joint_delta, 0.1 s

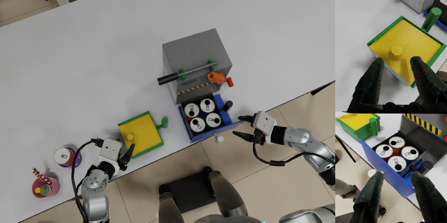R joints 12 -67 -6 -23 52 29 34, 272 -183 136, 58 61 -54, 73 -68 2, 39. L joints -24 59 -6 -11 -34 56 -38, 338 168 102, 59 -51 -63, -65 -76 0, 37. Camera 175 81 869, 28 -10 -96, -33 -94 0

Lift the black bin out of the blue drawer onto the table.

R330461591605502589538501 L500500500500500500500499
